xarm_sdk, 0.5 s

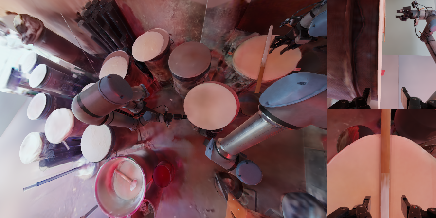R 765 -357 925, 0 0 -100, -18 98 0, 53. L 120 -36 827, 49 -87 -2, 4 0 100, 53. Camera 46 -82 1595, 6 30 -95, 48 -84 -24
right.set_servo_cartesian([765.2, -357.0, 924.9, 180.0, 0.3, -169.8])
right.set_gripper_position(514)
left.set_servo_cartesian([120.4, -36.1, 827.3, 90.9, 1.8, 29.1])
left.set_gripper_position(513)

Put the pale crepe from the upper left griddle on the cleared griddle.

right.set_servo_cartesian([765.1, -357.0, 924.9, 180.0, 0.3, -169.8])
right.set_gripper_position(508)
left.set_servo_cartesian([108.4, -15.7, 843.2, 91.6, 4.1, 27.6])
left.set_gripper_position(508)
